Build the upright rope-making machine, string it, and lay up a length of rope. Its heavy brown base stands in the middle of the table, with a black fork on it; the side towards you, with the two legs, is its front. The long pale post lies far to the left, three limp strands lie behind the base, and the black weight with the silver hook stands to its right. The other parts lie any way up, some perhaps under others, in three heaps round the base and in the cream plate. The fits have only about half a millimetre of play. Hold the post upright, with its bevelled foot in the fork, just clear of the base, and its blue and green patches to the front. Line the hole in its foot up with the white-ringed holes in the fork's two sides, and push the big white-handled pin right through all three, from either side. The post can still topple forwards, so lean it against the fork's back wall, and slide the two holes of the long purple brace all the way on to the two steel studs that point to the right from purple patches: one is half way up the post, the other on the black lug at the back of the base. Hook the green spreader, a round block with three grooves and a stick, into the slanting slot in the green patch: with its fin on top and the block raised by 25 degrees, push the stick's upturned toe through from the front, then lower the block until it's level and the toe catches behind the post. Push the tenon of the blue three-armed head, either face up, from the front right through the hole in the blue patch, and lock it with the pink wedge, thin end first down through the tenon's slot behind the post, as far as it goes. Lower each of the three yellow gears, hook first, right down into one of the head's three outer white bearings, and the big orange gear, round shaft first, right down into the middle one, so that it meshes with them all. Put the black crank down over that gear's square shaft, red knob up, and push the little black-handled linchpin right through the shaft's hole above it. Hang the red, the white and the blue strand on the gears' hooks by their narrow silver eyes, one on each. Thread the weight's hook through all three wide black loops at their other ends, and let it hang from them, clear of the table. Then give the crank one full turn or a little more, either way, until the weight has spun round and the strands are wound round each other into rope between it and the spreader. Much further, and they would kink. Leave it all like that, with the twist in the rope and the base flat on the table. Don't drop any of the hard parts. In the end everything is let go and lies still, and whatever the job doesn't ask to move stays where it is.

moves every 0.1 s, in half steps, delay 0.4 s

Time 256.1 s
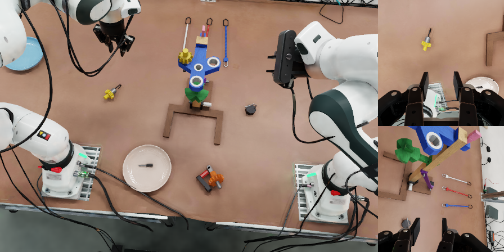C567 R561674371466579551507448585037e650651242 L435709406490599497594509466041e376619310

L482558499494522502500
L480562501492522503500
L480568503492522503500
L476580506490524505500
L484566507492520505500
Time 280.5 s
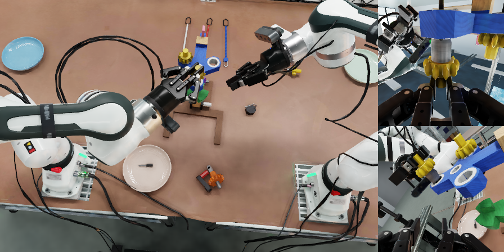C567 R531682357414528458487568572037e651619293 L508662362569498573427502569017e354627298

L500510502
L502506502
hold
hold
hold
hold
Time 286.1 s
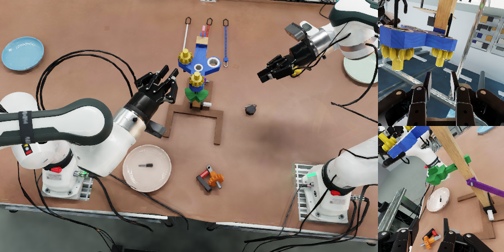C567 R563705380417546469503560580041e648618299 L486670368550503587416528547032e341634294

R616592591513498477500 L415470574453452453500
R618594589513496477500 L415470576453452451500
R620594588513496477500 L417470576453452451500
R620596586513496477500 L413472578453450451500
R622596586511496477500 L413474578453450453500
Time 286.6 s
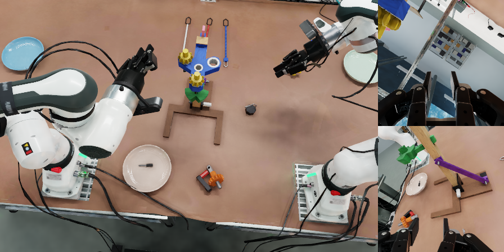C567 R583719395423559476513552585041e645618309 L467669384522520596419558507032e337637294

R622596584511496477500 L409478580453452453500
R624596584509496477500 L407482584451454453500
R624598584509496477500 L419486575457460461500
R626598582509496477500 L430488565464468466500
R626600582507496480500 L464488536477482479500
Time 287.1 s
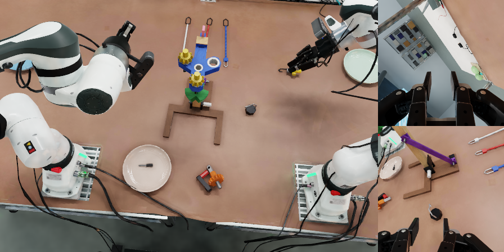C567 R604735411431571486523540589041e643619322 L448667403498546589446575460032e339636294

R627600580507494480500 L491490515485492487500
R627600580505494482500 L510490497490498495500
R625600580505494484500 L516488493492502497500
R611592569503494486500 L516488493494502496500
R596582560501494488500 L516486493494502496500
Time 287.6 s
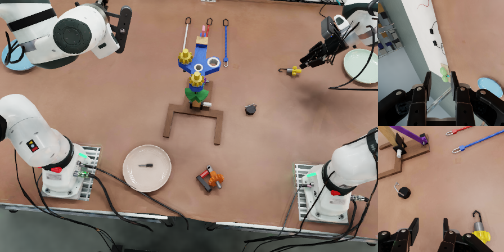C567 R624749426440580494531530591041e642623337 L433667415491562578471573438032e340635294

R565560540500494494500 L512488493
R540542523500494496500 L508490495
R523526513500494500500 L506496496
R514518505500494500500
R514516501
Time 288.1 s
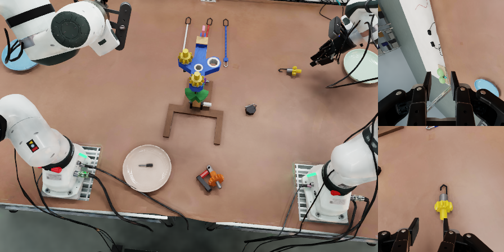C567 R640761437447585497533524591041e642629350 L434666415492564577473573437032e341634295

R512516499
R512516499
R510514499
R506510500
hold
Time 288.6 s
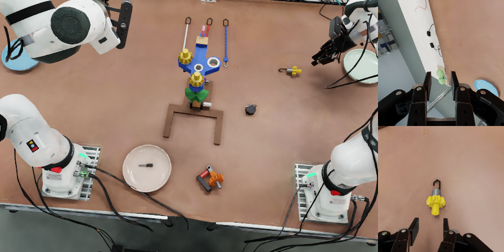C567 R643763440448586497532523592041e642632354 L435665414492565576472572436032e341633295

hold
R496494500
R498494498
R498494498
R498496498
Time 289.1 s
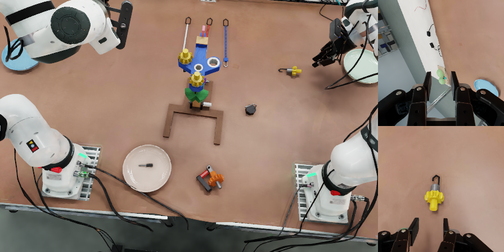C567 R644766440449586496531523592041e642633356 L435665414492565576472571436032e341633295

R498496498
R498496498
R498496498
R498496498
R498496498
R498496498
R498496498
R498496498
R498498496
R498500496
R500500496
R500502496
hold
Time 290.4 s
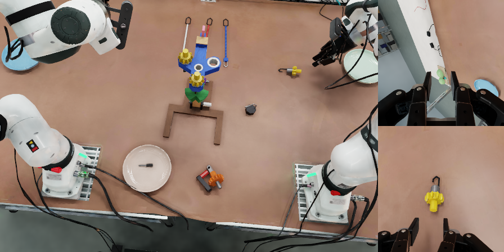C567 R644765440448585496531523592041e642633356 L435665414492565576472571436032e341633296

hold
hold
hold
hold
R488516501
R476532502498500498500
